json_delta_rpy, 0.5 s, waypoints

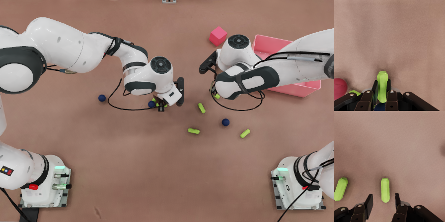R 375 -219 60, 0 0 -100, 75 -67 0, 42. L 317 40 22, 1 1 -100, -100 2 -1, 17. Camera -107 9 1032, 36 1 -93, 1 -100 0

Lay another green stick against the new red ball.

{"right": {"position": {"x": 1.1, "y": 0.2, "z": -32.8}, "rotation": {"roll": 0.1, "pitch": 0.0, "yaw": -0.2}}, "left": {"position": {"x": -0.2, "y": 0.8, "z": -6.9}, "rotation": {"roll": -0.3, "pitch": 0.4, "yaw": -0.9}, "grip": 0.39}}
